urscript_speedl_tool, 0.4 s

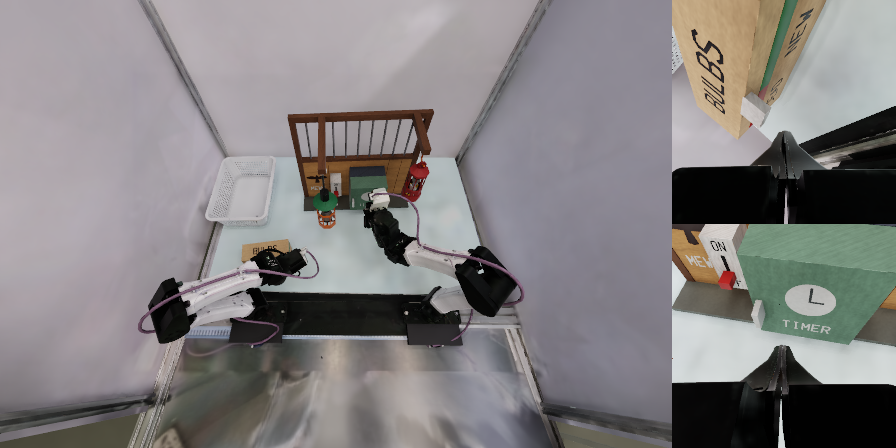R 100 783 522, -22 21 95, 97 1 22, 0. L -275 869 321, -28 82 50, 38 58 -72, 0. Camera 961, -2 86 50, 100 2 0

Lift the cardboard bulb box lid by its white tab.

speedl(in_tool([0.000, 0.000, 0.000, 0.00, 0.00, 0.00]), a=5) # right
rq_move(255) # right
speedl(in_tool([0.012, -0.014, 0.042, -0.01, 0.01, 0.02]), a=5) # left
rq_move(255) # left
